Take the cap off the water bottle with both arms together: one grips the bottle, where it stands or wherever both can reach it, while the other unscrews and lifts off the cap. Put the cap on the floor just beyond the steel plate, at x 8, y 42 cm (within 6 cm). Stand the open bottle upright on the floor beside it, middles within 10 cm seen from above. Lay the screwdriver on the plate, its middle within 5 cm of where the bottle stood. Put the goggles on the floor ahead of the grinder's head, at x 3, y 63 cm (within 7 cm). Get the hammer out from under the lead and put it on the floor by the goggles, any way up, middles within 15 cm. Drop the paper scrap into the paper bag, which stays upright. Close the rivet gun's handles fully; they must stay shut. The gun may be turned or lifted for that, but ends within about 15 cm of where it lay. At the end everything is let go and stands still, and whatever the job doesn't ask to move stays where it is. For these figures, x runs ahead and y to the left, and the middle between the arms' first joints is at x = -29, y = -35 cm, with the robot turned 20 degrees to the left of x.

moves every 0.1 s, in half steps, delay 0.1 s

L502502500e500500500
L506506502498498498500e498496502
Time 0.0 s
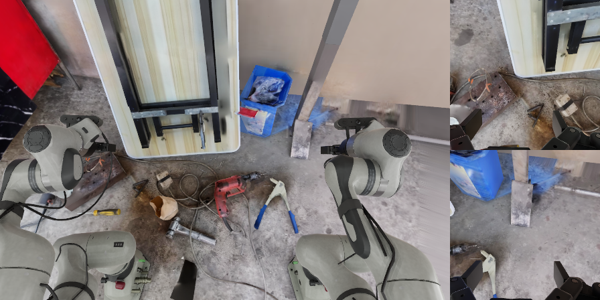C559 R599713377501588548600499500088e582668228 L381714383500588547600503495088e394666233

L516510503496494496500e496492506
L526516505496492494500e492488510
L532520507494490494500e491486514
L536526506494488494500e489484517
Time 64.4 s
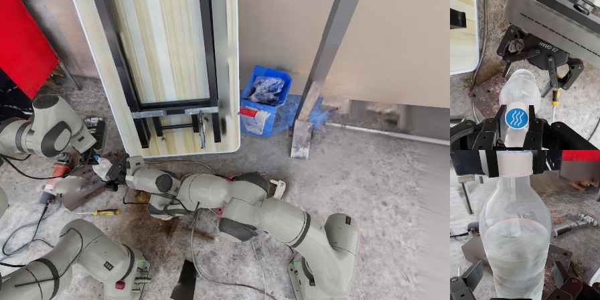C559 R367762383417543536540500592088e512700321 L367734381500600500507500400031e353656262

R486506507
R488506507
R488504507
R494502504
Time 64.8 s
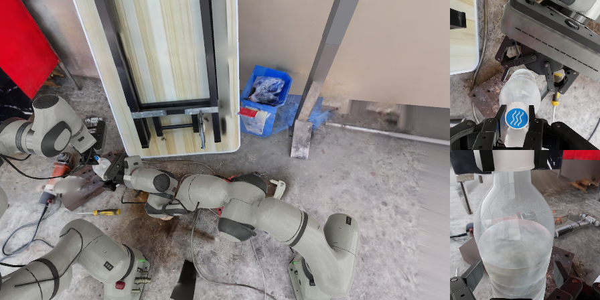C559 R364763384417543536540500592088e511704322 L367734381500600500507500400031e353656262

hold
R500498500500500500460
R500496500500500500460
R500496500500500500460
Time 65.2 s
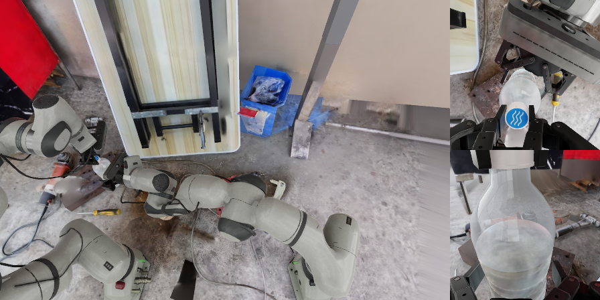C559 R364763384417542536540500592080e511705322 L367734381500600500507500400031e353656262

R502498502498500500460
R502502502498500500460
R502502502500500500460
R502502502500500500460
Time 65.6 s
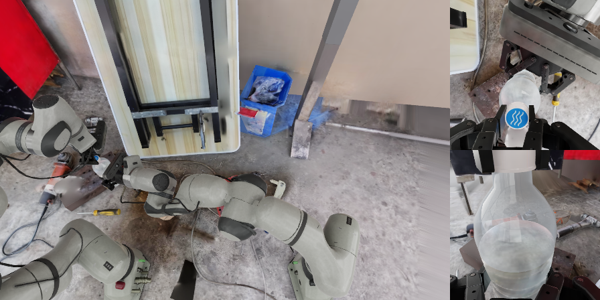C559 R363763384417542536539500592064e511705322 L367734382500600500507500400031e353656262

R502502502500500500460
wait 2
L500500500500454500490
L500498500500408500490
L500498500500392502490
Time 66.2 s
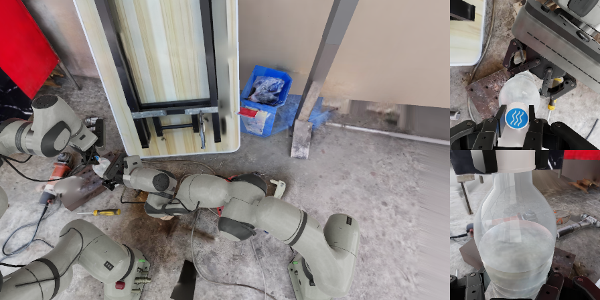C559 R364763384417542536539500592064e511705322 L367734382501600500530500405031e355655262

L500498500500394502490
L500498498500394502490
L500498498498394502490
L500498498498394502490
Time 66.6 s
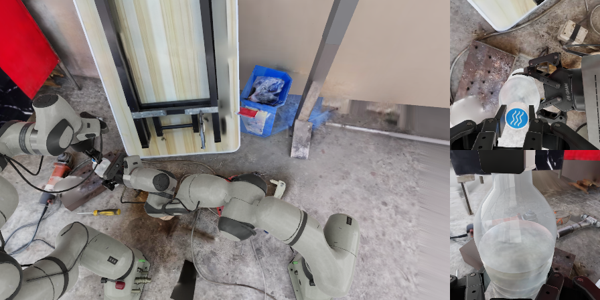C559 R364763384417542536539500592064e511705322 L368734382501600500589500455031e366650262

L498496500500394500490
R496492502 L496500498500394500490
R494488498 L498504498498394502490
R494490496 L498508502498392502490
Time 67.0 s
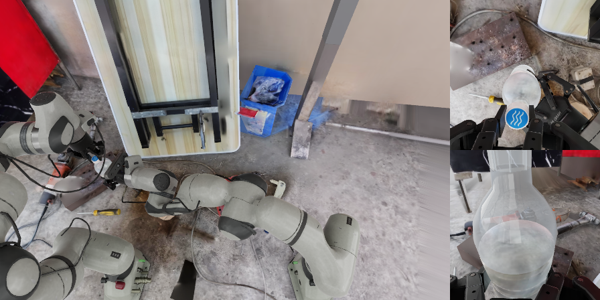C559 R364764385417543536540500592064e511705323 L368732381501600500594499533031e375647263

R498492498 L498508502498392502490
R500494500 L498508500500440500490
L498506500500486502490
R502504500 L498506500
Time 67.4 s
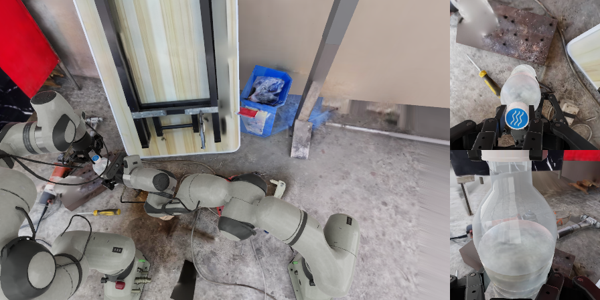C559 R363763384417542536539500592064e511705323 L368732382501600500562500579031e382645265

R502504500 L496506500
L496506500
L496506500
L496504500
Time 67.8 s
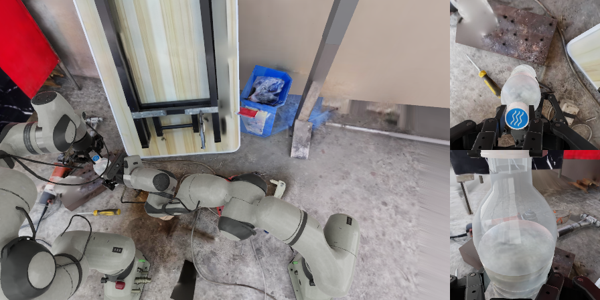C559 R364763384417543536539500592064e511705323 L368733382501600500562500579031e382645265

L496502500
hold
hold
hold
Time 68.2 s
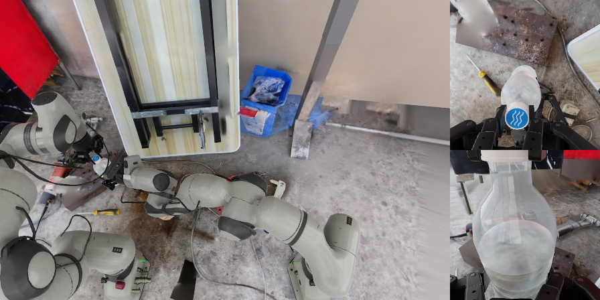C559 R364763384417543536539500592064e511705323 L368733382500600500562500579031e382645265

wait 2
L500474500500502500490
L500446500
L483448521500506500490
R498504498 L470474539500506500490
R498502496 L461512558498506498490
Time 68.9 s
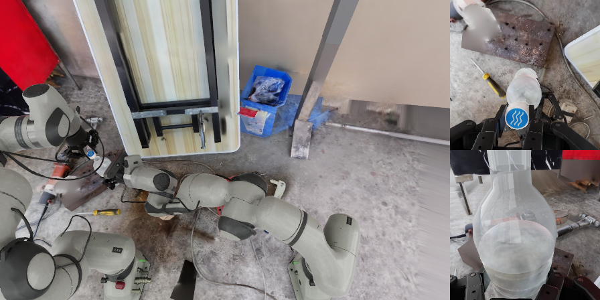C559 R364763385417542536540500592064e511705323 L365725384500600501563500577031e382645266

L461516562
L463508560500504498490
L463508558502504498490
L465514560502506498490
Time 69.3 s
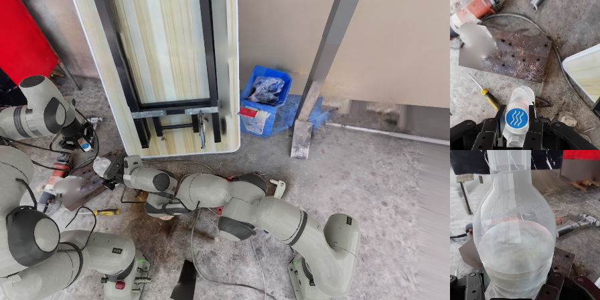C559 R364763384417542536540500592064e511705322 L355729395500600499566501576031e381641280

L465518560
L467522560500504498490
L471524559500506500490
L477532559502506500490
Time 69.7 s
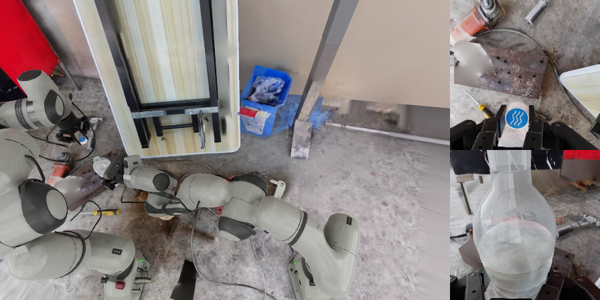C559 R364763384417542536539500592064e511705323 L347733406499600499568501573031e382640295

L481538557502506498490
L484544553
L486546553500504498490
L496550552502506498490
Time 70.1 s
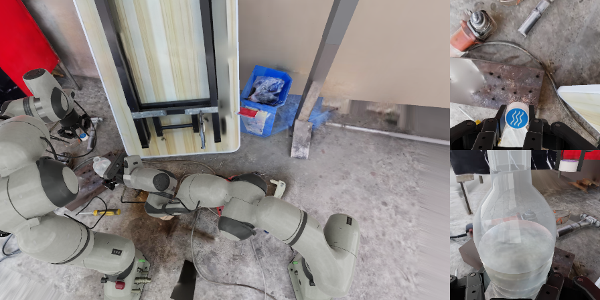C559 R364763384417542536539500592064e511705323 L342742416499600499570501571031e384642309

L500554548
L500556544502504498490
L502558544
L504558546502504500490
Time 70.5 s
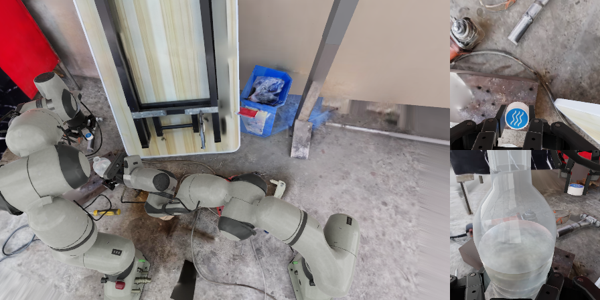C559 R364763384417542536539500592064e511705323 L341754424500600499573501569031e386645322

L504558544502506500490
L504556544
L502556544502504498490
L504558544502506498490
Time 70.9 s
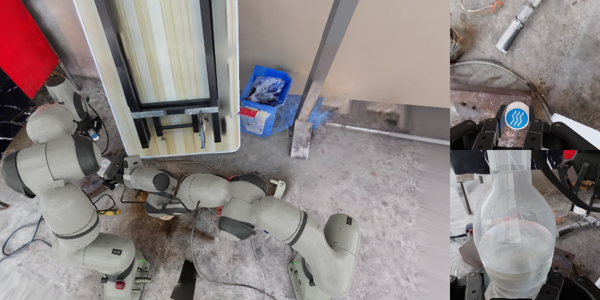C559 R364763384417542536539500592064e511705323 L340767432499600499575501567031e387651334

L506560544
L504560544502504498490
L502560544
L504562538502504498490
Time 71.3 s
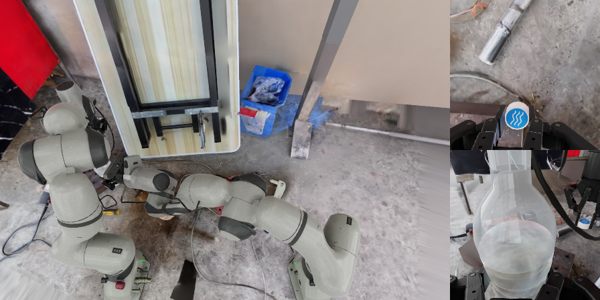C559 R364763384417542536539500592064e511705323 L340780439499600499577501564031e388658345

L505564532
L507566522
L507564514
L506538510
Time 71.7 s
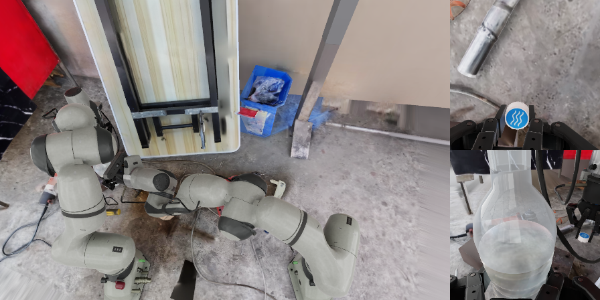C559 R364763384417542536539500592064e511705323 L340793443499600499578501563031e388666353

L506530510
L506528508
L504538506
L504532508
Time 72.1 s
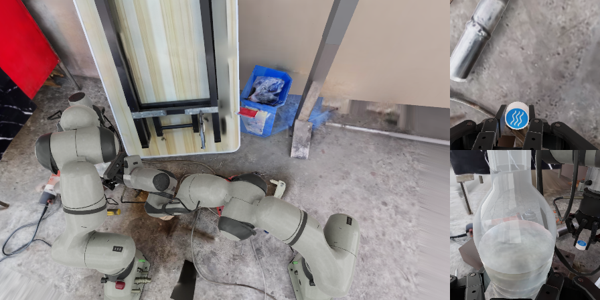C559 R364763384417542536539500592064e511705323 L340801443499600499578501563031e388669356

L506518510
L508512508
L506516508
L506516508
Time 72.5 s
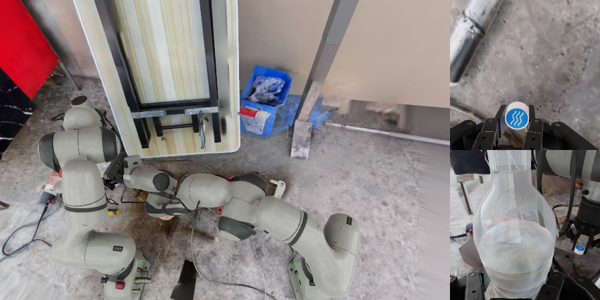C559 R364763384417542536539500592064e511705323 L340805443499600499578501563031e387672358

L506514508
L506512508
L506510508
L504504508
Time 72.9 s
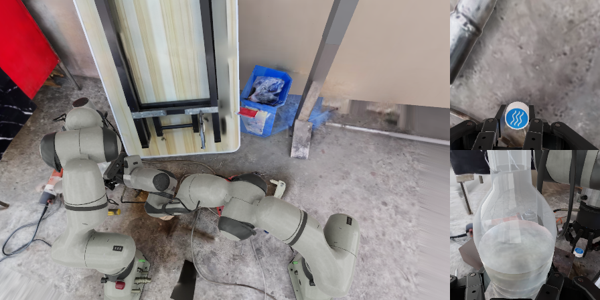C559 R364763384417542536539500592064e511705323 L340808443499600499578501563031e387673359

L506500508
L506498508
L508500506
L506500506
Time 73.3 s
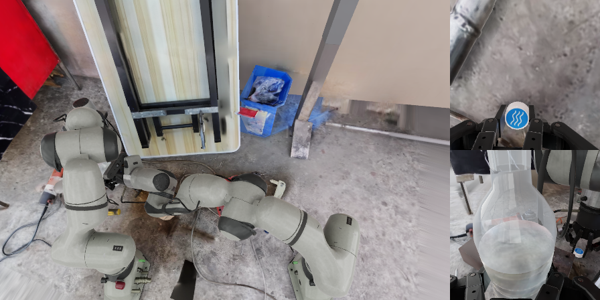C559 R364763384417542536539500592064e511705323 L340808444499600500578501563031e387674359

L504500504
hold
hold
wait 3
L500500500500500500519
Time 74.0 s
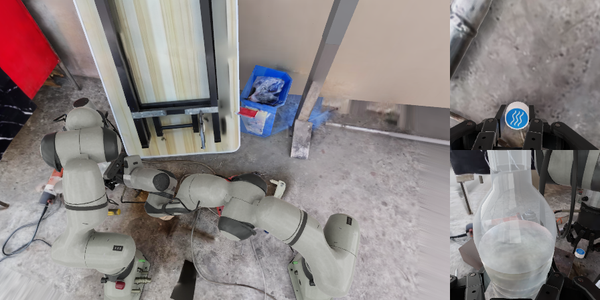C559 R364763384417542536539500592064e511705323 L341808444500600500578500563031e387674359

L500498500500500500519
L500468500500506500520
L500438500500512500513
L500408492498514500505
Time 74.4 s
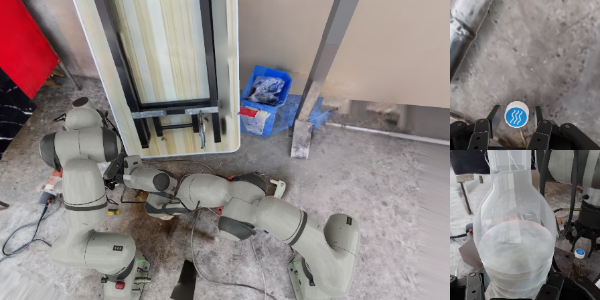C559 R364763384417542536539500592064e511705323 L341805445500600501580500561049e387672358

L501404484498516500500
L501410474498516500500
L503412468498516500500
L500414458498516500500
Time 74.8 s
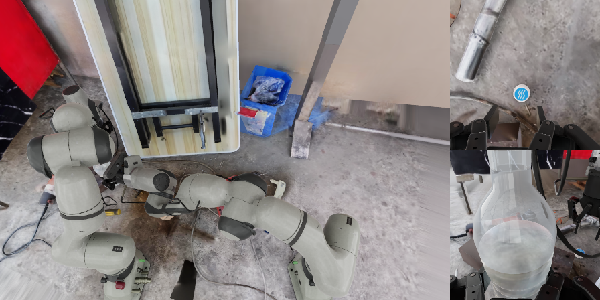C559 R364763384417542536539500592064e511705323 L341786443501600500586499551052e387662349

L502416454498516502500
L502420448498516502508
L504418448498514500508
L504418448500514500506
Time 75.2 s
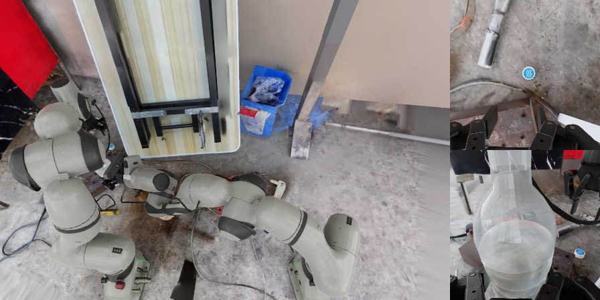C559 R364763384417542536539500592064e511705323 L341769434500600500592500540058e387652336

L502418448500516500500
L504422448498516502500
L502420450498516500500
L502420452498516500500
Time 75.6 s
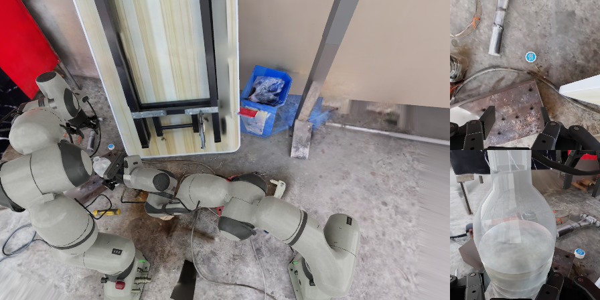C559 R364763384417542536539500592064e511705323 L342751425500600500596500529060e385645321

L502420448498516500500
L502420448498516502500
L504420450500516502500
L503456468500508500500
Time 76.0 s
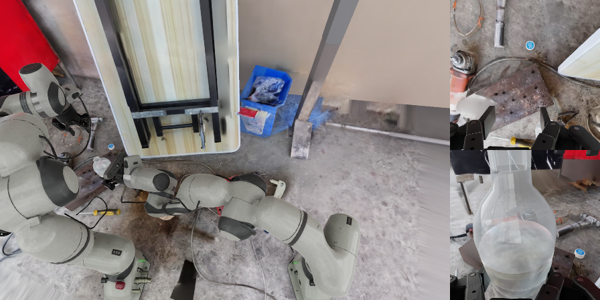C559 R364763384417542536539500592064e511705323 L342734416500600500598500517060e383641307

L501490486
L500514500
L500506504
hold
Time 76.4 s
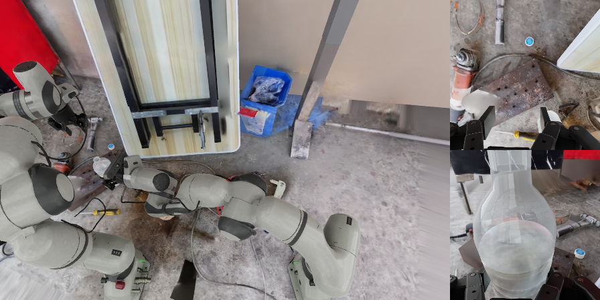C559 R364763384417542536539500592064e511705323 L342731413500600500599500515060e382641302

hold
L502502496
hold
hold
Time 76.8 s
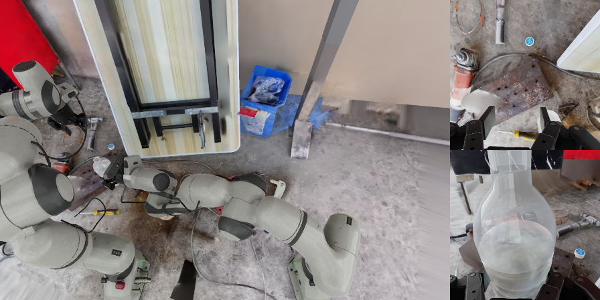C559 R364763384417542536539500592064e511705323 L342731413500600500599500515060e382641302

hold
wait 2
L513496487500506498500e499498484
L550482456500520494500e497496440
L590464410500536492500e499498382
